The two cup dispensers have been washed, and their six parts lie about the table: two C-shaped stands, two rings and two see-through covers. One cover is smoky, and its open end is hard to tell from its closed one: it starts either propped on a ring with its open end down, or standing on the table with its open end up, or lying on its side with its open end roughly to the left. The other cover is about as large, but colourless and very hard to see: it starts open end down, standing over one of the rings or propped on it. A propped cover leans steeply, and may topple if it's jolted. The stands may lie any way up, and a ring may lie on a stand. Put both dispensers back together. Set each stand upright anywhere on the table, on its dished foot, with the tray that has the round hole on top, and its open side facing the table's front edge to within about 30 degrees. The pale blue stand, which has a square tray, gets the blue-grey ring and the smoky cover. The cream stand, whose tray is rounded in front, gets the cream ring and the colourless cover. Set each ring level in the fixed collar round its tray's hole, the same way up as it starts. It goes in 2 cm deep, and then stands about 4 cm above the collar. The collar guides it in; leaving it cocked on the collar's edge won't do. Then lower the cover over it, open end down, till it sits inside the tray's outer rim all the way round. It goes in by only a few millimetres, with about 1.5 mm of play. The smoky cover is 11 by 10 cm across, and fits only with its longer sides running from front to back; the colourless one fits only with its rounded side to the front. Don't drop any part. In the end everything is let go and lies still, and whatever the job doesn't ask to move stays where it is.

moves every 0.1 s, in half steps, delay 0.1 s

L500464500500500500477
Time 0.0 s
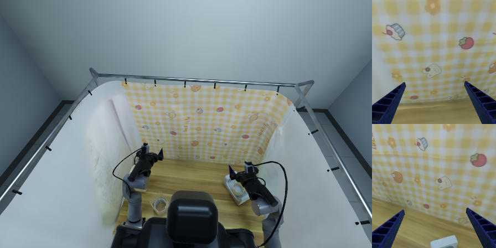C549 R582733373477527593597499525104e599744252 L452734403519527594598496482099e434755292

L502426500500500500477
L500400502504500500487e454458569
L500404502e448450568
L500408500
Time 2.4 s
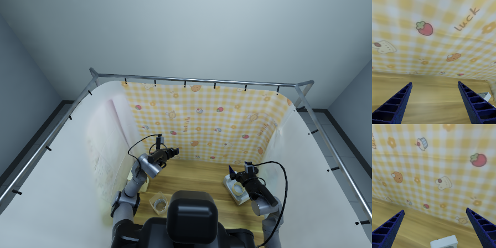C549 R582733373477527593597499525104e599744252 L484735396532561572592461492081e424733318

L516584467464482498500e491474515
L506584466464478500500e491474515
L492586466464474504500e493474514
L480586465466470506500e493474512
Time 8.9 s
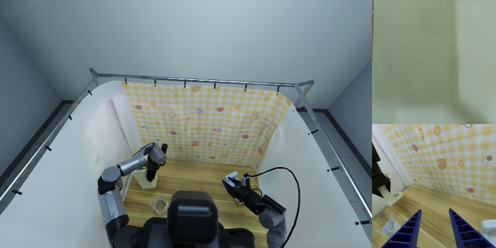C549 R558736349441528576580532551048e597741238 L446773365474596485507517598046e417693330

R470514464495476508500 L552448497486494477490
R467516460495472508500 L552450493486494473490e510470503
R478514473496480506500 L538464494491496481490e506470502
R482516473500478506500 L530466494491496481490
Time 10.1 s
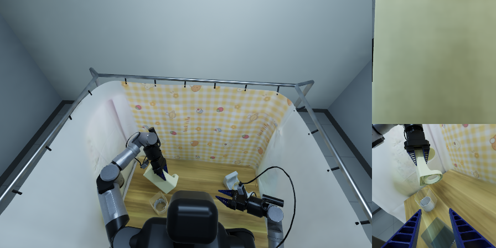C549 R547744332412521543548541578048e598742241 L478746353540578453520543588046e417690329

L550476467488498465490
L552478465488498465490
L550480463488500463490
L552480461488500463490
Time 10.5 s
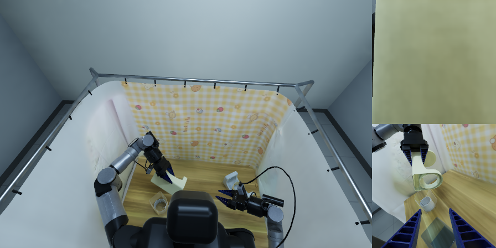C549 R547744332412521543548541578048e598742241 L489741345559560447531544584046e413696328

L550480461486500465490e487526491
L530486476493500480490e494510496
L523494480493500484490
L531486478492500476490
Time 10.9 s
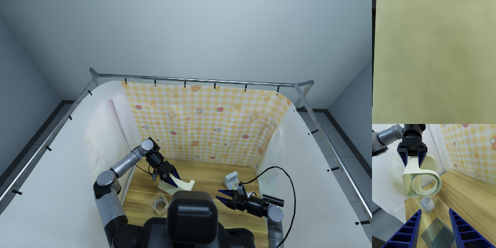C549 R547744332412521543548541578048e598742241 L495739341568547444538543582046e412700326

L532488476490500477490
L519490487495500488490
L517492489495500490490
L519490487495500488490
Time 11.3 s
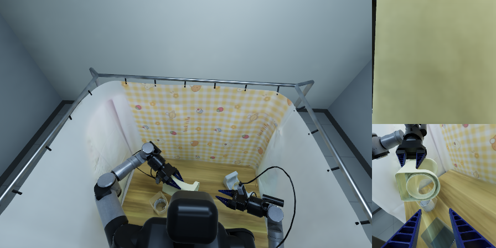C549 R547744332412521543548541578048e598742241 L500737337573536442543542580046e411705325

L517492485495500488490
L515492489497500490490
L515492491497500490490
L513492491497500490490
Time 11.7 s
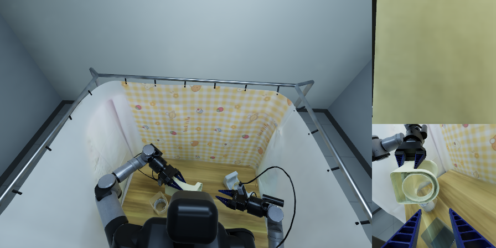C549 R547744332412521543548541578048e598742241 L503736335575530441546541579046e411707325

L513492491497500490490
L513492491497500492490
L508494495
L504496498
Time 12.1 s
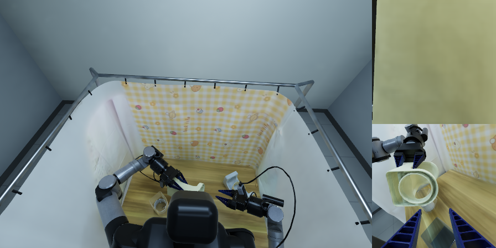C549 R547744332412521543548541578048e598742241 L504735334576526441547540578046e411709324

L502496500
L502496500
L504496500
L504496498
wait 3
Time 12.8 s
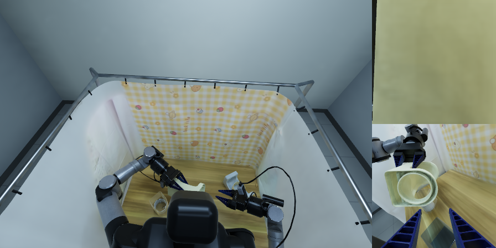C549 R547744332412521543548540578048e597743242 L505735333576526441547540578046e411709324

hold
R481502509
R461506521500498498500
R451506523
R451506523498498498500
R451508521
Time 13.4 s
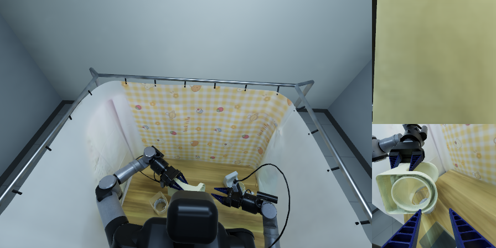C549 R539746337412522542548541578048e597744246 L505735333576526441548540578046e411709324

R455506517
R465506512
R471504512
R475504510
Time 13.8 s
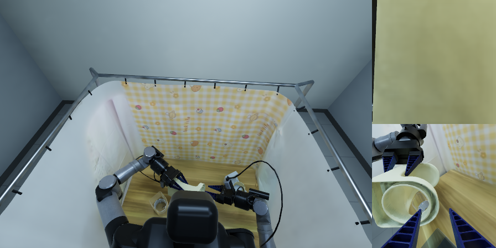C549 R532747340412523542548541578048e595746249 L505735333576526441548540578046e411709324

R478504507
R482504507
R486500505
R488500505
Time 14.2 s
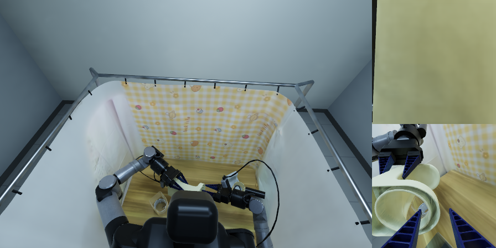C549 R528748342412523542547540578048e594748251 L505735333576526441548540578046e411709324

R486502505
R486502507
R486502505
R492502503500500502460
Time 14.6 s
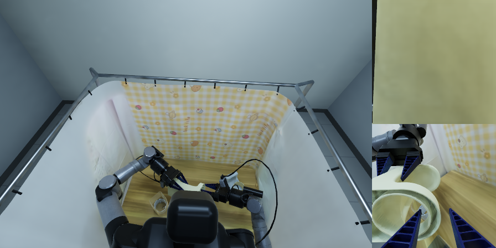C549 R526748343412523542548540578048e594748252 L505735333576526441548540578046e411709324

R496500500500500502460
R498500500500500500467
R498500502500500500481
R498500502500500500480
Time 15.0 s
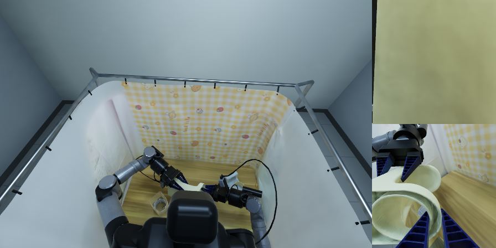C549 R526748343412522542547541578020e593748253 L505735334576526441547540579046e411709324

R500500500500500500480
hold
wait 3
L500500500500500500535
L500500500500500500535
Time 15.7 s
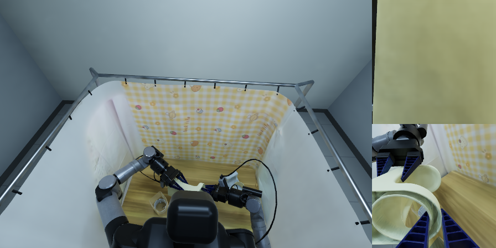C549 R526748343412522541547540578020e593748253 L505735334577525441547540578054e411709324

L500502500500500500526
L500502500500500500506
hold
hold
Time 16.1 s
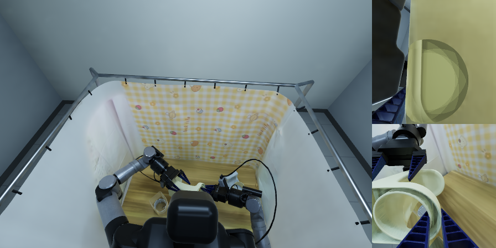C549 R526748343412522542547540578019e593748253 L505735333576525441548540578080e411709324

hold
L477492520
L454484537502500500500
L459482541
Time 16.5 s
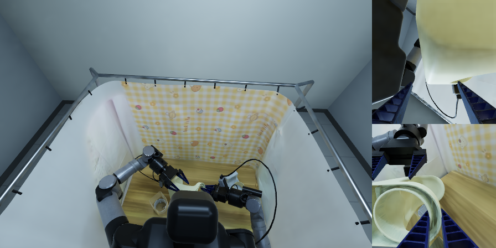C549 R526748343412522541547541578019e593748253 L499733337576525440548540578080e412707325

L457482541512500501500
L451480543520504501500
L458482539518504501500
L464484534522504501500
